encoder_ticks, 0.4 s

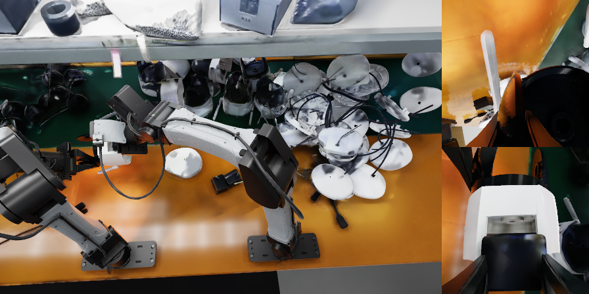R joints 56 108 93 -34 -8 -42, 266 209 192, 24 63 -74, 93 7 37, 41. L joints 45 100 66 -77 43 -34, 244 311 112, 29 -67 -68, 94 9 32, 17. Camera -143 -39 829, 51 -3 -86, -5 -100 1
2684,3276,3110,1666,1951,1565,41,2555,3184,2794,1169,2541,1660,17

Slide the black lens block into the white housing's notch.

2689,3290,3125,1665,1957,1566,25,2555,3187,2797,1166,2540,1665,0
